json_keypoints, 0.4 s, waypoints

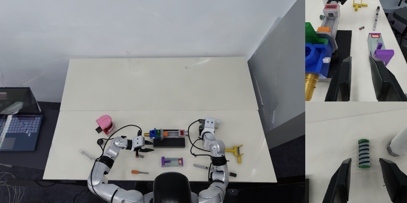R 378 -221 56, 70 -11 -71, -16 -99 -1, 38. L 261 68 110, -3 -92 -38, -100 2 3, 23. Camera -9 57 1138, 45 0 -89, -2 -100 -1
{"right": {"points": [294.5, -208.1, 140.3, 383.2, -192.4, 55.9, 373.7, -249.4, 55.2]}, "left": {"points": [264.5, 179.2, 155.8, 239.4, 68.7, 110.9, 282.5, 67.8, 109.6]}}

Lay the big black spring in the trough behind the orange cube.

{"right": {"points": [315.3, -213.0, 102.3, 403.5, -197.6, 17.3, 394.0, -255.4, 17.1]}, "left": {"points": [264.4, 179.2, 155.8, 239.6, 68.7, 110.9, 282.2, 67.9, 109.6]}}
